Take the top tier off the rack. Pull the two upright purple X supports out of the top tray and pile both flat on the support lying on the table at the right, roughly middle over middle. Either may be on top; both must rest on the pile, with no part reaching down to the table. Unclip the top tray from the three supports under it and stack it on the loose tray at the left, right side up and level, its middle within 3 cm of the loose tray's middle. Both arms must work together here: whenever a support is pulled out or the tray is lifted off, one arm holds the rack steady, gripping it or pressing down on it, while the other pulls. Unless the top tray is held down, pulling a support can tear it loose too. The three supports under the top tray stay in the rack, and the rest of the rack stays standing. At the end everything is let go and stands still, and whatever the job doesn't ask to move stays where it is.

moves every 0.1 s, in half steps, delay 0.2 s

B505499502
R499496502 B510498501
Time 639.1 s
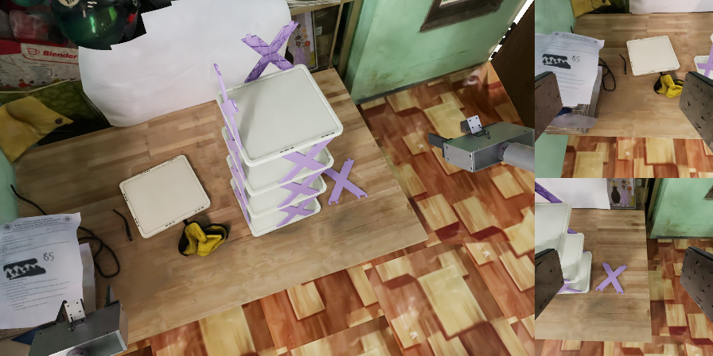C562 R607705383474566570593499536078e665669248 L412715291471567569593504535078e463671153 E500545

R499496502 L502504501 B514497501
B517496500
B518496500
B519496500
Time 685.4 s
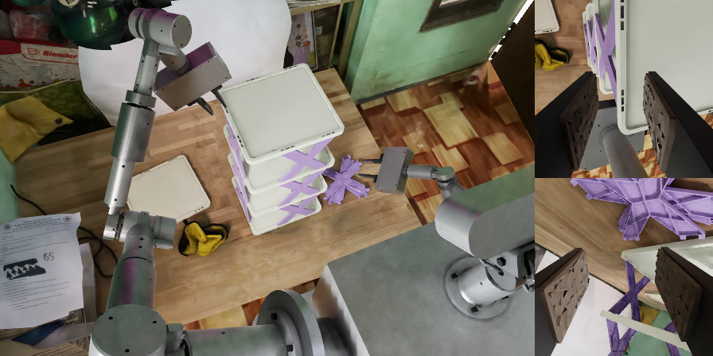C562 R586818424438565544472534410044e651716318 L472703401531594514587466535029e434682317 E500545

R501446498528484504500
R498446499530484505500
R498448499530484505500
R494450498528484504500
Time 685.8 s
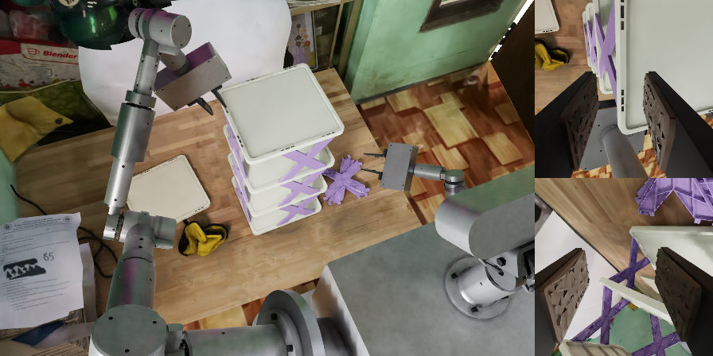C562 R586806424430552548483554417044e652716313 L472703401531594514587466535029e434682317 E500545

R489448496530482505500
R483452494530482505500
R479452492528484504500
R476458491528484504500
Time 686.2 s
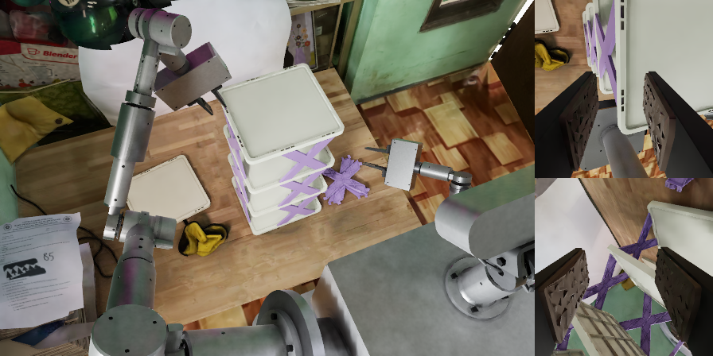C562 R583795423422539549492571430044e652715311 L472703401531594514587466535029e434682317 E500545

R474464490531482503500
R472468489531482503500
R466464489530482505500
R465466486530482505500
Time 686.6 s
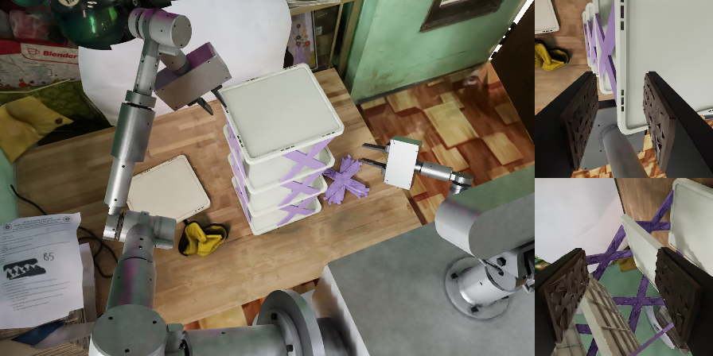C562 R578787421415526545498585448044e651716312 L472703401531594514587466535029e434682317 E500545

R461466485530482505500
R458468486528484504500
R456468485530484505500
R456468485531482503500
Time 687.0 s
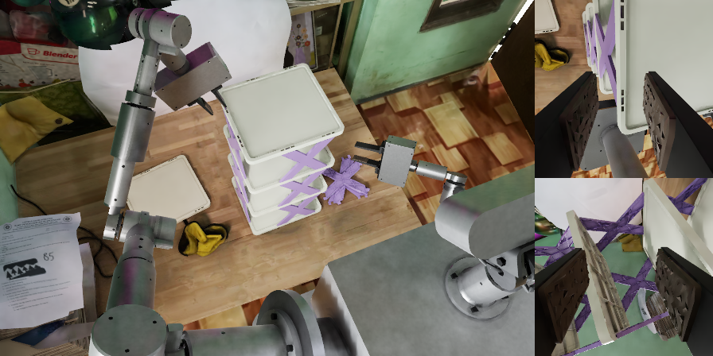C562 R570779418408514538501595468044e649716316 L472703401531594514587466535029e434682317 E500545

R458468486529482503500
R456468485530482505500
R457468484530482505500
R475482493516490502500
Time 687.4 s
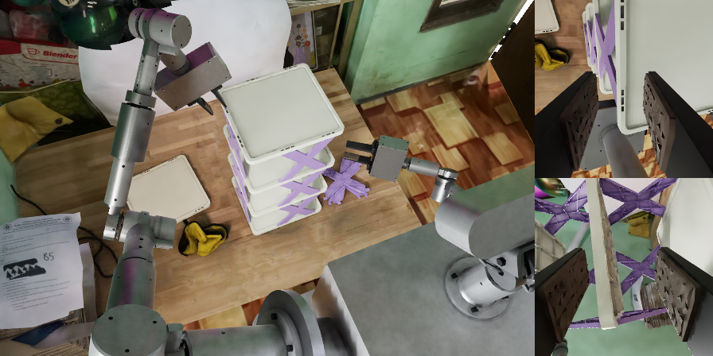C562 R561773414404504527501600491044e647716321 L472703401531594514587466535029e434682317 E500545

R494496500
hold
hold
hold
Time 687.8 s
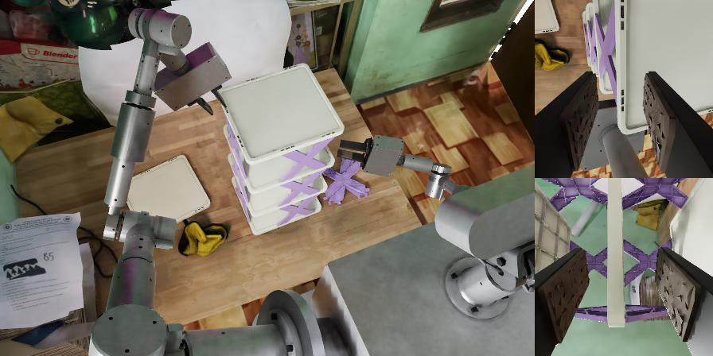C562 R557770413403500523500600499044e645716325 L472703401531594514587466535029e435683317 E500545

R482498502 L509526504
R464494505 L517554506
R457492507 L519566505
R459494506 L517560506
R475498503 L511538504
R481500504 L510530502
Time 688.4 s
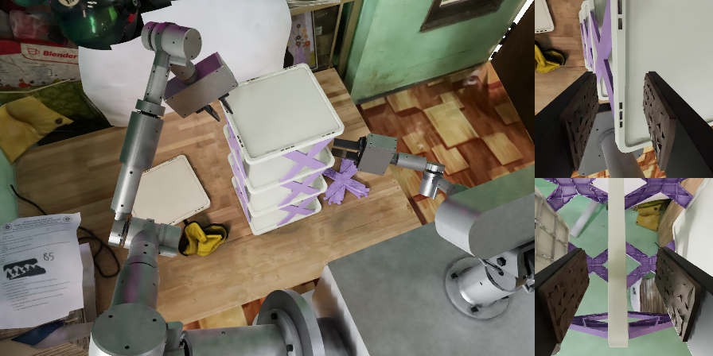C562 R550769415403501523500600499044e643716325 L476714403532594514587465535029e436686315 E500545

R481500504 L511534504
R481498504 L510534502
R486500503 L506522500
R489500502 L506518502
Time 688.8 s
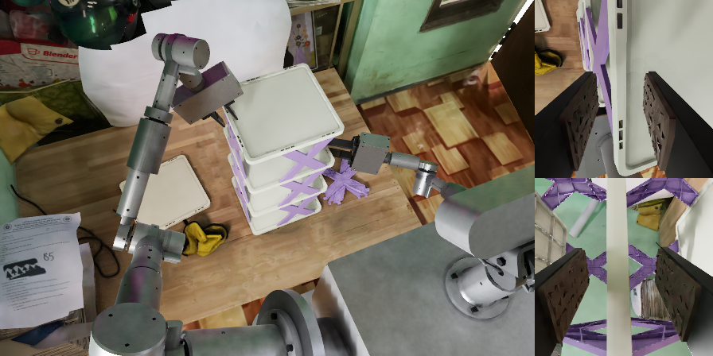C562 R547769415403501523500600499044e641716327 L478720404532594514587465535029e438688313 E500545

R490500503 L506518502
R490500503 L506516502
R491500501 L504512501
R493500502 L504510501
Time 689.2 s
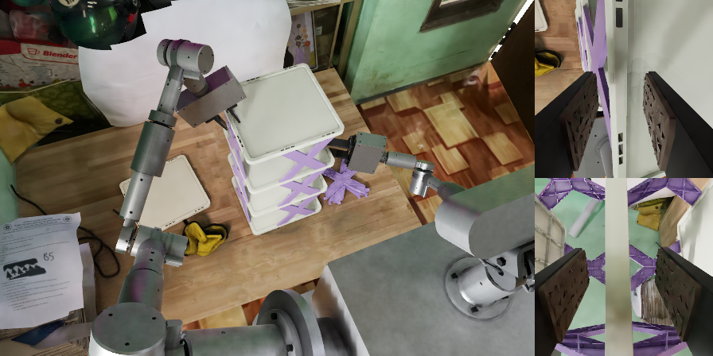C562 R544769416403501523500600499044e640716327 L479724404532594514587465535029e439689313 E500545

R493502502 L504510501
R493502502 L502510501
R493500502 L502510501
R497500503502500501460 L503508499500500500472
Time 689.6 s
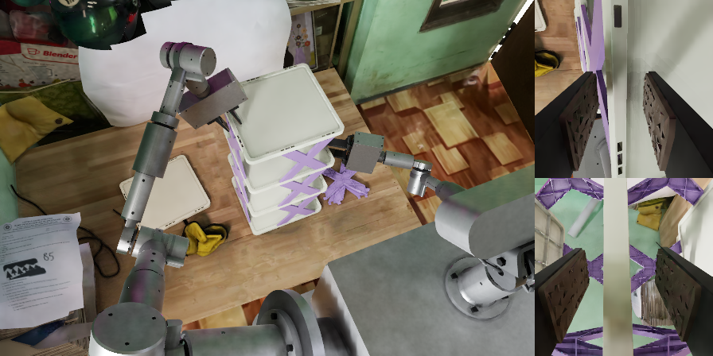C562 R543769416403501522500600499044e639716328 L480726404532594514587465535029e439689312 E500545

R499500502500500500460 L501504498500500500472
R500500500500500500476 L500500500500500500488
R500502500500500500486 L500502500500500500490
R500502500500500500486 L500502500500500500490
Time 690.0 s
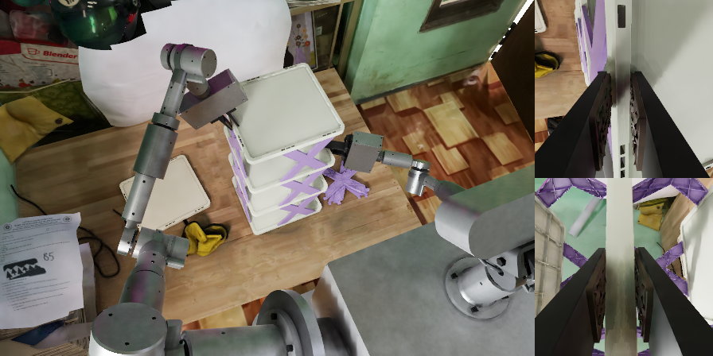C562 R542768416403500522500600500015e638715329 L480726405532594514587465535011e439690312 E500545

R500502500500500500486 L500502500500500500490
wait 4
R500500500 L500492500
L501482498
L500478500
L498478499
L500474500
L502474501
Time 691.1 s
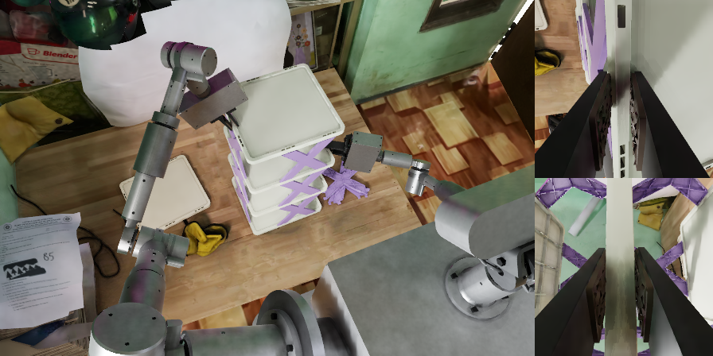C562 R542768416402500522500600500015e638715329 L480723404531594513587466536011e439689313 E500545

L502476501
L500474500
R500498500500500500540 L499474502
R500498500500500500540 L499474502
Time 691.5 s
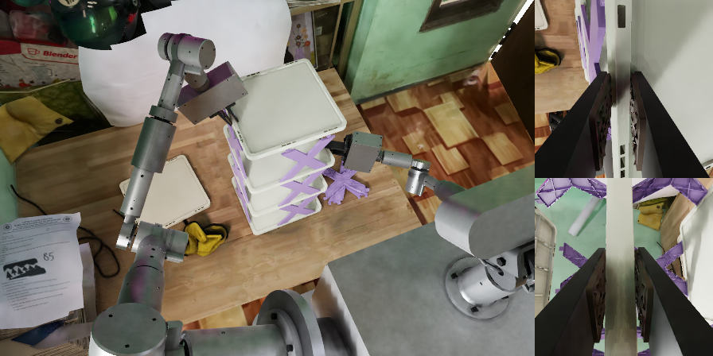C562 R542768416402500522500600500015e638715329 L480718404531594513587466535011e439687315 E500545

R500498500500500500540 L500474500
R500498500500500500528 L500476500
R509490504500500500515 L502478501
R521484508 L500480500
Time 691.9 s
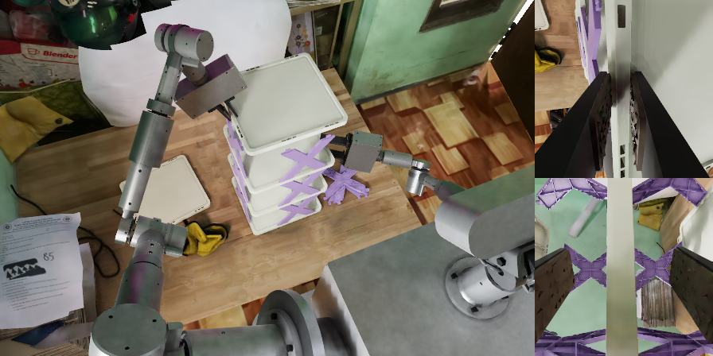C562 R542768416403500523500600499075e639716328 L480713404531594513587466535011e439685316 E500545

R530478511 L500478500
R535474514 L499474502
R545468517 L499468502
R552464520 L500462500
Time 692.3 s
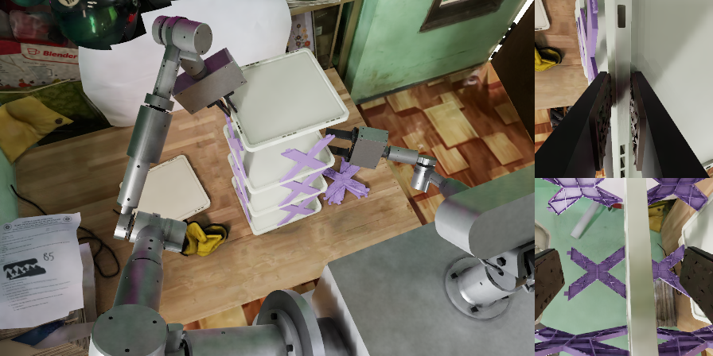C562 R548763419403500523500600499077e642716327 L480708404531594513587466535011e439683318 E500545

R534476513 L502476501
R510494502 L502492501
hold
hold
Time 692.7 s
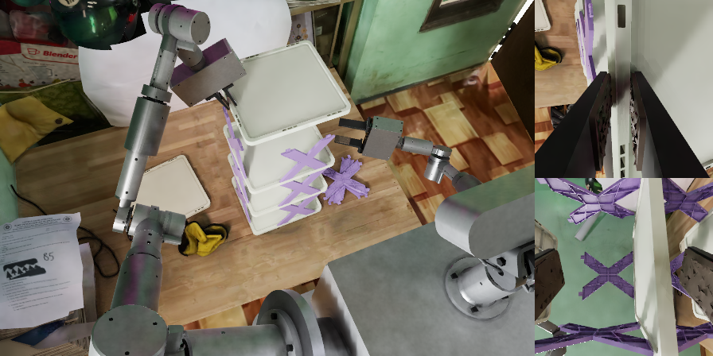C562 R555759422403500523500600500077e646716326 L480703404531594513587466535011e439681320 E500545

hold
L483504500498492499490e497506497
L434512498498470499490e486524475
L372522492500440500490e472546449
L316534473500416500490e463564424
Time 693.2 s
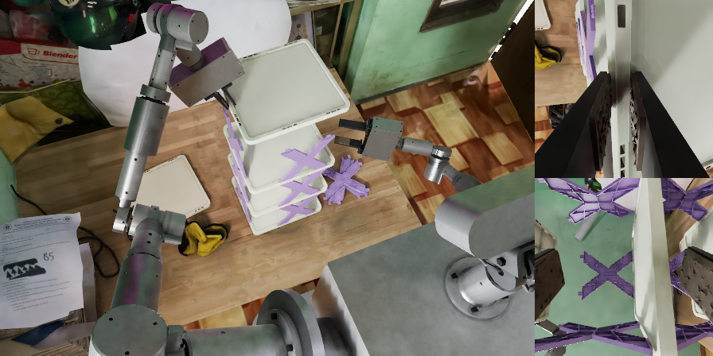C562 R555759422403501523500600499077e646716325 L475703404531594516583465543011e437684317 E500545

L283540447498404499490e463566411
L266538422498396499490e464564403
L283532407499404502490e471552408
L322522405501422503490e479540421
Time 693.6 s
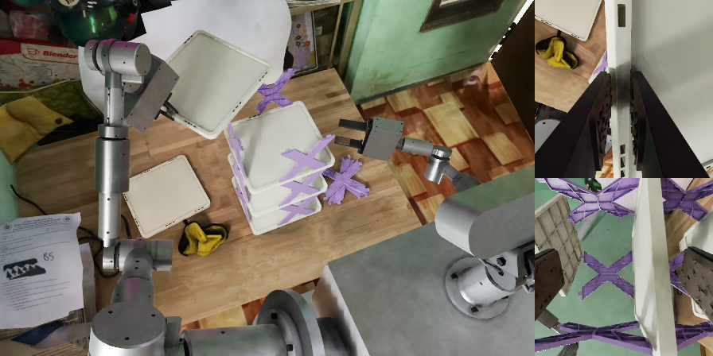C562 R555759421403501523500600499077e646716325 L431709394513594532535465587011e431695302 E500545

L389514432499452502490e487524450
L456510470499482502490e495510479
L491502495
hold
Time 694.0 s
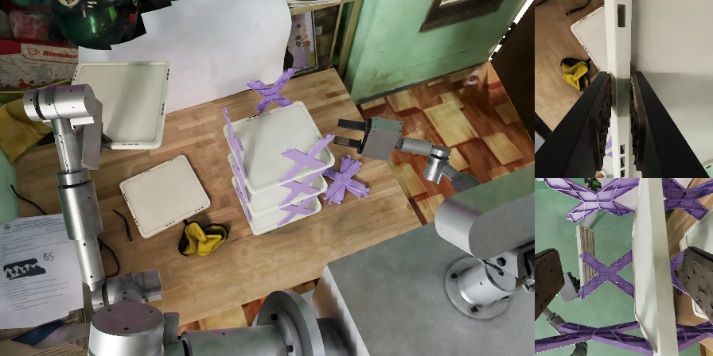C562 R554759421403501523500600499077e645716326 L405713379499594534498466594011e427701289 E500545

hold
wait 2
L500506504e502500501
L502522516499494497490e504502501
L503546531499488497490e508504501
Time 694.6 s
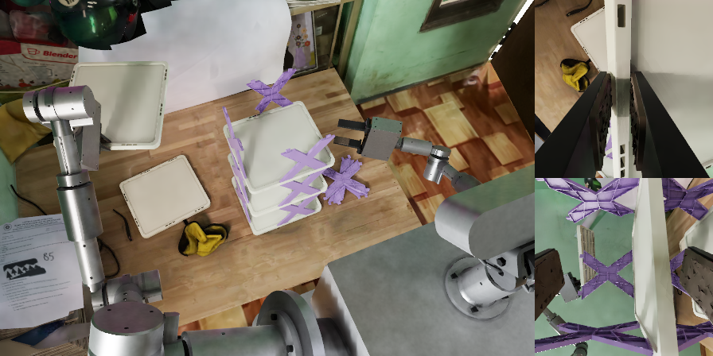C562 R554759421403501523500600499077e645716326 L405713380499594535499465594011e427701289 E500545

L502568544499486497490e511506500
L506590552497482497490e515506501
L507608554497478497490e516506502
L509628555496478499490e521508502
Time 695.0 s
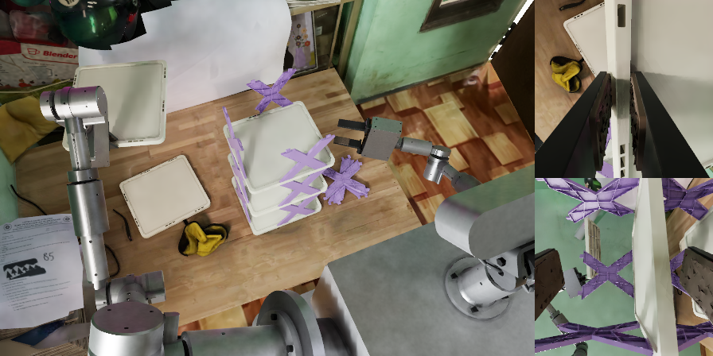C562 R554759421403501523500600499077e645716326 L406726389497594534488466593011e429702290 E500545

L511644549498478499490e523508502
L517656541497476501490e523510500
L517666528497478503490e525508501
L520666514499480504490e525508501
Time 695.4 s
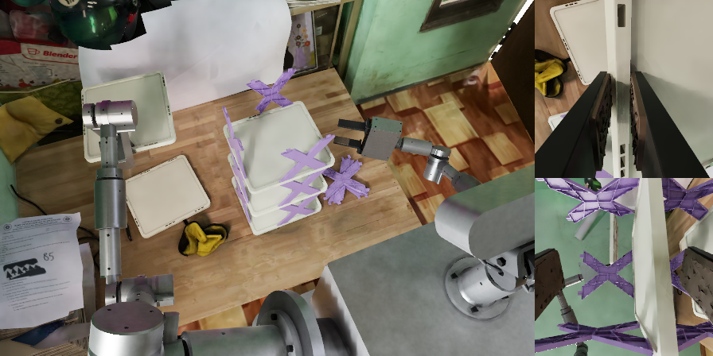C562 R554759421403501523500600499077e646716326 L408756400492595531471468590011e434703290 E500545

L523666500501482503490e526510499
L525664486500486504490e526508499
L527656474500488504490e525508501
L528642466501492503490e525506501
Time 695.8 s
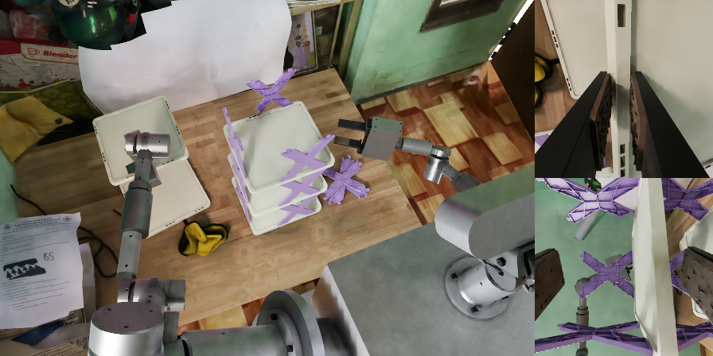C562 R554759421403501523500600499077e646716326 L413791401485594530459467585011e439705290 E500545

L527628457500494500490e523506500
L526610454500494500490e521504502
L525592458e517504500
L519572462502498501490e513504499
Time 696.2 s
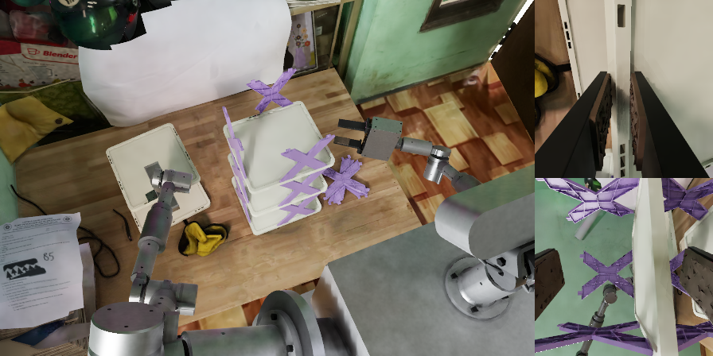C562 R554759421403501523500600499077e646716326 L419819393483594529454466582011e444706290 E500545

L513550471e510504497
L509530482e506502500
L503512493e502500501
hold
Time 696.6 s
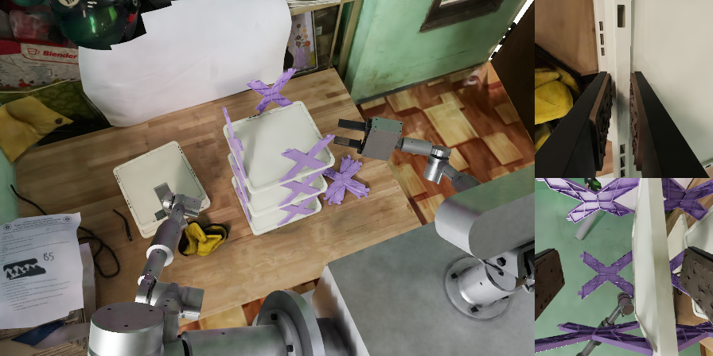C562 R554759421403501523500600499077e646716326 L422831386483594530453466582011e446707290 E500545

hold
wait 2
L500516500
L499530502
L500534504
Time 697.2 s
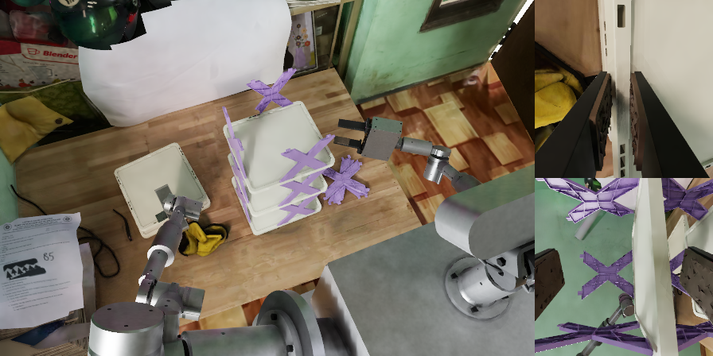C562 R554759421403501523500600499077e646716326 L422833386483594530453465581011e447705293 E500545

L503532508
L503530510
L504524517
R500504500 L502534505
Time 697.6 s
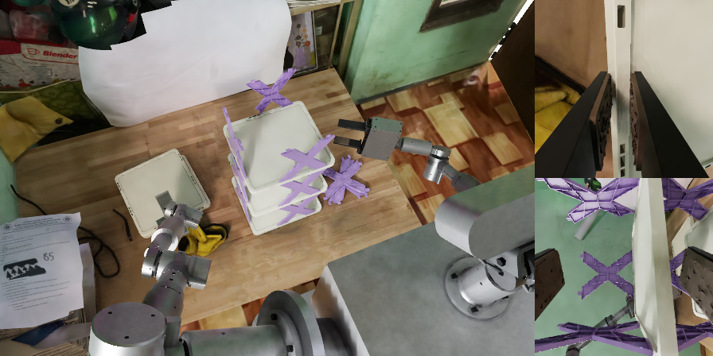C562 R554758421403500522500600499077e646718325 L421840386482594529453466581011e450700305 E500545

L500536500
L500528500
R500492500 L500522500
R500488500 L500514500
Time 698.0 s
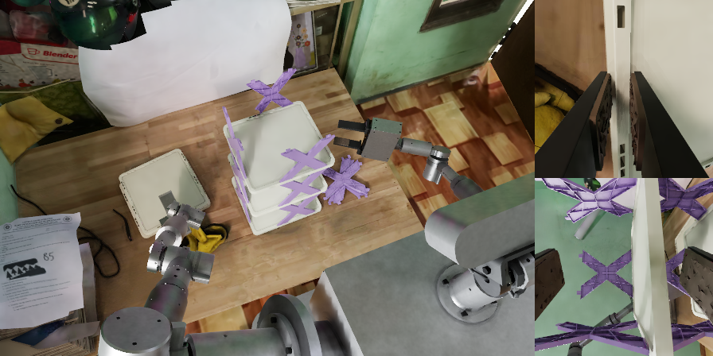C562 R554760421403500523500600499078e646724323 L422846387483594530454465582011e451704307 E500545

R500488500 L500510500
R500488500 L501506498500500500514
R500492500 L498504499500500500515
R500494500 L500502500500500500507
